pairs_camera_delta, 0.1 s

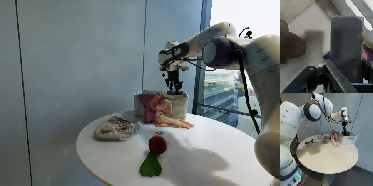R 247 -6 1069, 14 92 38, 60 22 -77, 47. Camera 331, 4 -99 -15

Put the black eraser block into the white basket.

position x=+7 y=+36 z=+43 rotation rx=+0.6 ry=-2.5 rz=+0.7 grip=-40
